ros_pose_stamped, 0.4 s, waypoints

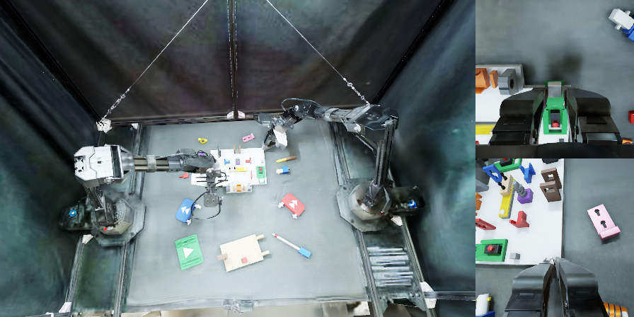R 266 -112 23, -25 61 -76, 96 4 -28, 0. L 104 95 30, 0 0 -100, 1 100 0, 15. Camera -269 8 1036, 44 -1 -90, -5 -100 -2
right_pose: {position: {x: 0.2657, y: -0.1116, z: 0.0231}, orientation: {x: -0.683, y: -0.642, z: -0.126, w: 0.326}}
right_gripper: {position: 0.0000}
left_pose: {position: {x: 0.1042, y: 0.0954, z: 0.0303}, orientation: {x: 0.007, y: 1.000, z: 0.001, w: 0.000}}
left_gripper: {position: 0.0149}

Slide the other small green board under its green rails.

right_pose: {position: {x: 0.2594, y: -0.1178, z: 0.0092}, orientation: {x: -0.686, y: -0.642, z: -0.109, w: 0.325}}
left_pose: {position: {x: 0.1205, y: 0.0936, z: 0.0331}, orientation: {x: 0.002, y: 1.000, z: -0.005, w: 0.012}}
left_gripper: {position: 0.0000}
